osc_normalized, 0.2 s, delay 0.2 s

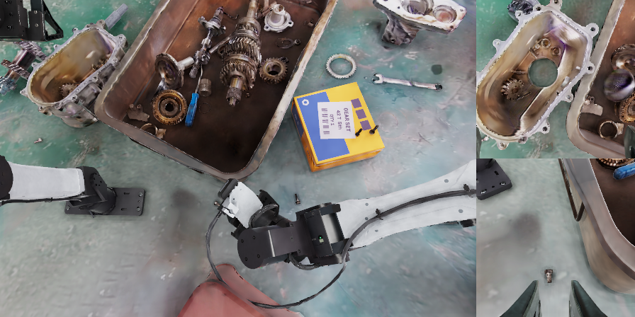R -16 72 101, 44 70 -57, 84 -54 -2, 22. L 270 441 295, 43 -1 -90, -1 -100 0, 98. Camera -114 6 705, 31 8 -95, 3 -100 -8

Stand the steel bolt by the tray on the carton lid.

[0.002, 0.006, -0.042, 0.000, 0.000, 0.000, 0.56, 0.000, 0.000, 0.000, 0.000, 0.000, 0.000, -1.00]
